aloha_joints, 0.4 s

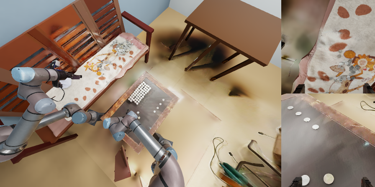R joints 157 -73 96 -84 -119 -41, 181 -51 102, 28 -58 -77, -90 -44 0, 88. L joints 72 -127 113 -102 -81 -16, 370 539 352, 48 1 -87, -1 100 1, 88. Camera 250 -94 989, 23 9 -97, 34 -94 0
[1.258, -2.217, 1.964, -1.787, -1.408, -0.275, 1.00, 2.733, -1.273, 1.673, -1.462, -2.084, -0.712, 1.00]

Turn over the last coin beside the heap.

[1.258, -2.217, 1.964, -1.787, -1.408, -0.275, 1.00, 2.748, -1.281, 1.592, -1.397, -2.048, -0.715, 1.00]
